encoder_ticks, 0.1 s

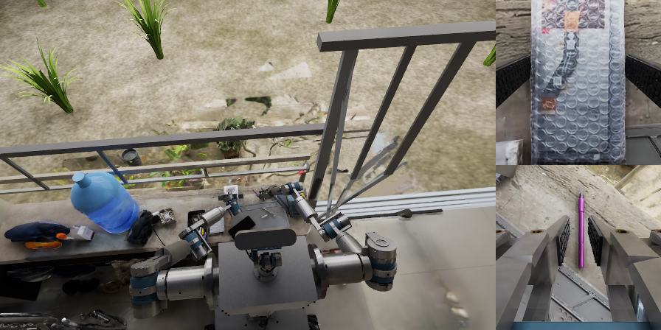R joints 139 -95 -117 -29 33 49 -30, 601 -59 36, 38 33 -86, 65 -76 0, 20. L joints -118 -106 146 -33 11 47 -65, 615 123 2, 45 0 -89, 0 -100 0, 93. Camera -151 49 1602, 53 -3 -85, -8 -100 -2
3627,968,712,1722,2422,2602,1710,20,705,841,3712,1674,2169,2587,1313,93

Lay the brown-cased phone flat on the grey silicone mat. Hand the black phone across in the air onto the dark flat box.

3629,967,711,1717,2414,2610,1722,22,705,841,3712,1674,2169,2587,1313,93
